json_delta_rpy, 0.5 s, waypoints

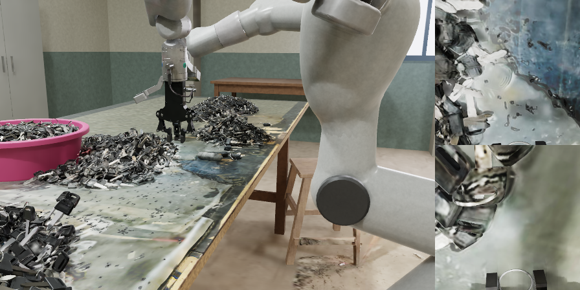R 555 -343 12, 0 0 -100, 35 -94 0, 25. L 392 11 93, 3 -5 -100, -99 -14 -2, 25. Camera -18 879 294, 32 -92 -23, -94 -33 1

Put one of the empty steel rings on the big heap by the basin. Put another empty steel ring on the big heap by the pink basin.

{"right": {"grip": 0.25}, "left": {"position": {"x": 99.3, "y": -5.6, "z": 15.6}, "rotation": {"roll": -0.5, "pitch": -6.5, "yaw": -32.6}, "grip": 0.21}}
